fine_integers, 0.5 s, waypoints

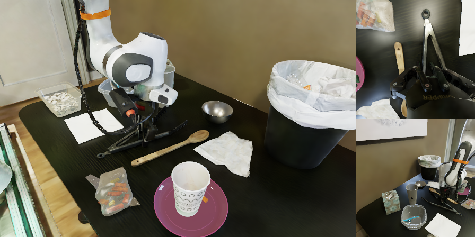R 425 14 15, -11 3 -99, 21 98 0, 36. Camera 119 -489 498, 56 61 -56, 76 -65 5
42485,1417,1501,-3159,-30087,-217,3599

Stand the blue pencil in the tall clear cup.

42797,3321,12352,-1887,-30229,-151,3572
